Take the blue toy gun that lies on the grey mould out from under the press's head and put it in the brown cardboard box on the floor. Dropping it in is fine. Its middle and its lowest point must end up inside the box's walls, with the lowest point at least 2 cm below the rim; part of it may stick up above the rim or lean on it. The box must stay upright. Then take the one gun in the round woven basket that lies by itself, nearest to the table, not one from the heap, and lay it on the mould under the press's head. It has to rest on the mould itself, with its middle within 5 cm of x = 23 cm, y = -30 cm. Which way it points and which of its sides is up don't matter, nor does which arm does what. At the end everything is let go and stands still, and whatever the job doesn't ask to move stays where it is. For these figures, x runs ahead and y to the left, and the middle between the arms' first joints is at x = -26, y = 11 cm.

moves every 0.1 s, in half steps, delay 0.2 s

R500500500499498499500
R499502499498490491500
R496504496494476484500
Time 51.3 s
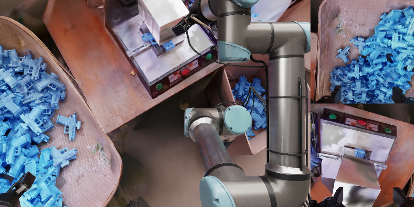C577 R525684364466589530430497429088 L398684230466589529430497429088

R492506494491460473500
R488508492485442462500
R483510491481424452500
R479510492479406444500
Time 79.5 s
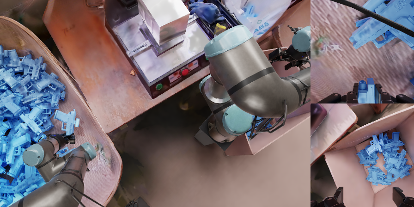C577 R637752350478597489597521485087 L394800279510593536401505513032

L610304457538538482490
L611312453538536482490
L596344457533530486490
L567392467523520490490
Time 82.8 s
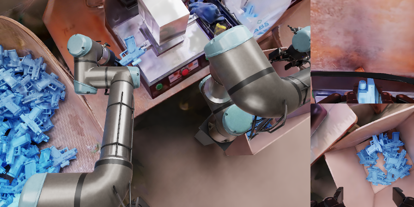C577 R637752350478597489597521485087 L465750354529594518446501584032

L515498511
L508500506
L506500503
L504500504
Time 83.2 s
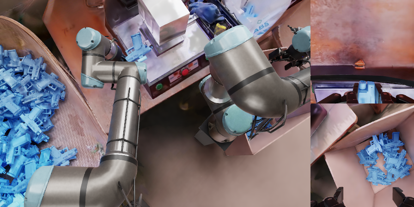C577 R637752350478597489597521485087 L469750356528594516449500586032

hold
hold
hold
hold
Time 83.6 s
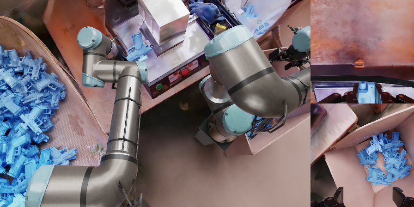C577 R637752350478597489597521485087 L470750357528595516449500586032

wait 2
L501500501
L505500506497502503490
L512502513497502506490
L520502519495504507490
L526502523497504506490
L531502523
L534500523
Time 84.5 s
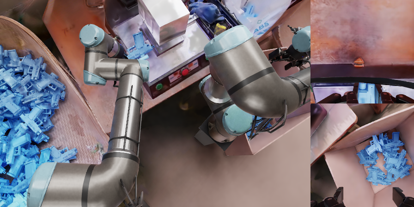C577 R637752350478597489597521485087 L471750358527595515450500587031

L537500523
L539500522
L540500523
L539500522
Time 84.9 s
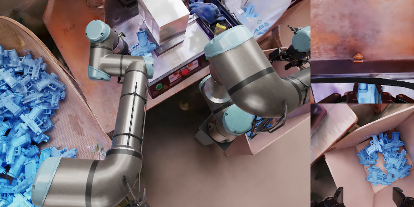C577 R637752350478597489597521485087 L475750361526596514451500587031

L539500522
L539500522
L539500522
L539500522
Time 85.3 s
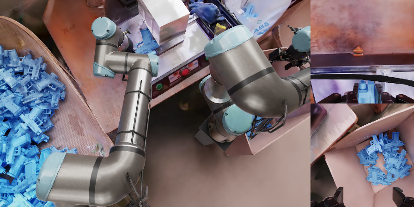C577 R637752350478597489597521485087 L480750364526596514451500587031

L539500522
L539500522
L540500520
L540500520
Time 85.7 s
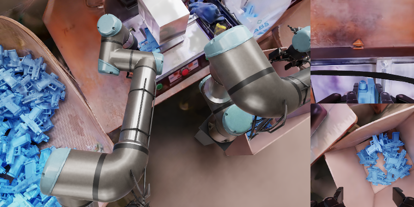C577 R637752350478597489597521485087 L484750367526596514451500587031

L540500520
L540500523
L540500523
L539502522
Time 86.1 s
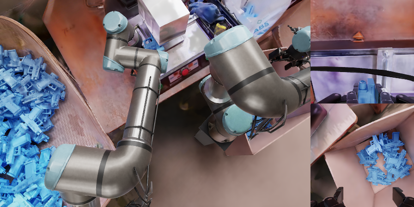C577 R637752350478597489597521485087 L489750369526596514451500587031

L536504519
L530508516
L522510512
L517512509
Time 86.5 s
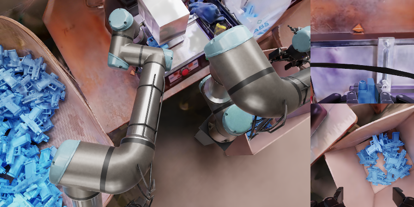C577 R637752350478597489597521485087 L494750372526596514451500587031

L511512506
L506508503500500500522
L501506501500500500522
L500502500500500500522
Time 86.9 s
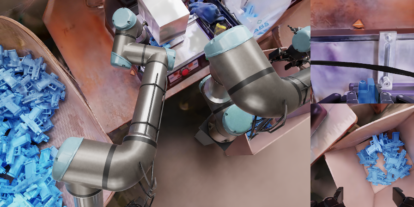C577 R637752350478597489597521485087 L496752373526596514451500587031

L500502500500500500522
L499498499500500500524
L494494497500500500510
L490486495500500500509
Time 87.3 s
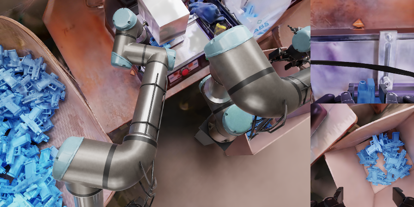C577 R637752350478597489597521485087 L496752373526596514451500587050

L485478492500500500509
L481470491500500500513
L479466489500500500511
L478464488500500500514
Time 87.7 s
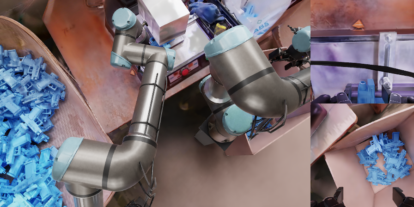C577 R637752350478597489597521485087 L495751372526596514451501587058

L478462488500500500511
L478462488501500501514
L478460488501500501512
L478460488503500500514
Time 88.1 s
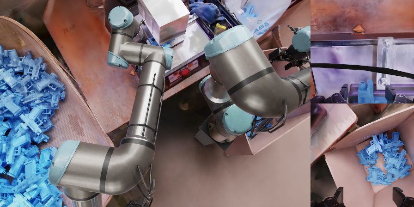C577 R637752350478597489597521485087 L493748371525596513451501587069

L478462488500500500511
L479468489500500500511
L482474489500500500508
L488480492500500500505
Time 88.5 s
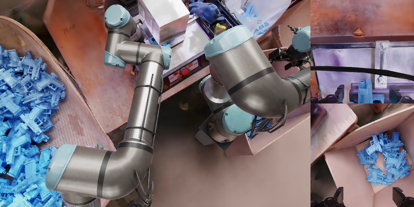C577 R637752350478597489597521485087 L490743370525596514451500587081

L492484497
L494488497
L497492500
L497494500
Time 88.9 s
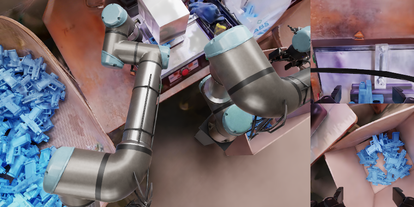C577 R637752350478597489597521485087 L489741369525596514451500587087

L497494500
L497494500
L500496500
hold
hold
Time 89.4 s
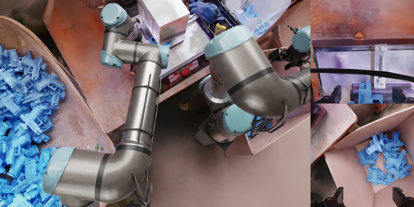C577 R637752350478597489597521485087 L488740369525596514451500587087

hold
hold
hold
hold
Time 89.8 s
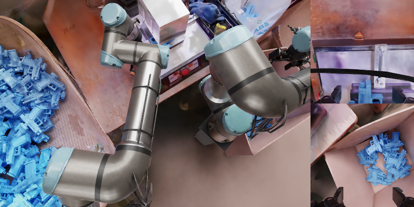C577 R637752350478597489597521485087 L488740369525596514451500587087

hold
hold
hold
hold
